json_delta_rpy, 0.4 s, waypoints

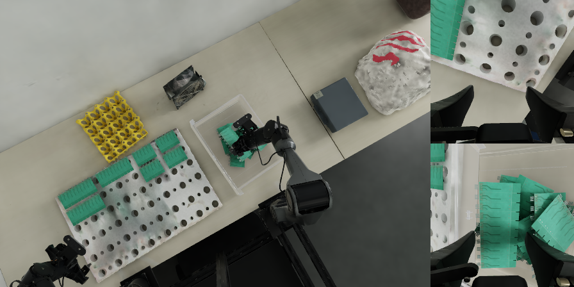R 284 -282 84, 15 40 -90, 15 -91 -38, 78. L 203 407 127, -1 -1 -100, -92 -38 2, 82. Camera 194 -121 1111, 13 -8 -99, -48 -88 0

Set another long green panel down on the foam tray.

{"right": {"position": {"x": -1.0, "y": 1.5, "z": -2.8}, "rotation": {"roll": 0.5, "pitch": 1.0, "yaw": 0.7}, "grip": 0.78}, "left": {"position": {"x": 0.0, "y": 0.1, "z": 0.0}, "rotation": {"roll": 0.0, "pitch": 0.0, "yaw": -0.1}}}
